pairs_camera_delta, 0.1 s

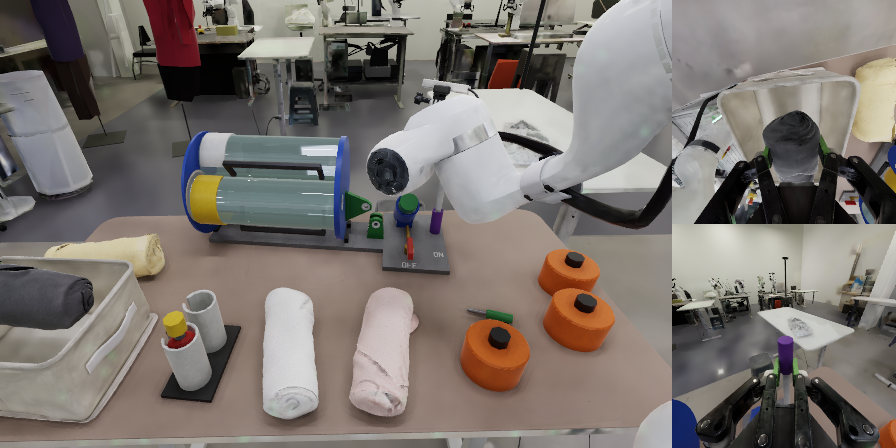R 241 -192 793, 50 -36 79, 86 28 -42, 22. L -559 91 582, 16 81 56, 8 -58 81, 68. Camera 568, -2 -82 -57

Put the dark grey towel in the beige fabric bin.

R: position x=+1 y=+11 z=+8 rotation rx=+0.0 ry=+0.0 rz=+0.0 grip=-22 | L: position x=+2 y=+29 z=+21 rotation rx=+0.3 ry=+0.0 rz=+0.0 grip=-40
